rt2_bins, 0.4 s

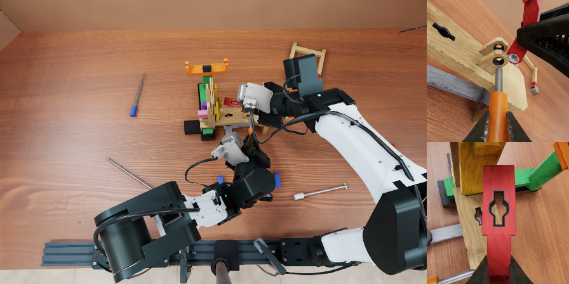R 370 -72 146, 32 57 -76, 95 -20 25, 13. L 295 -76 107, 94 -22 -28, 5 -70 71, 13. Camera 62 30 787, 31 0 -95, -1 -100 0

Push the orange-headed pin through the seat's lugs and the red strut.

0 130 130 127 127 133 137 254 128 128 128 128 128 128 253
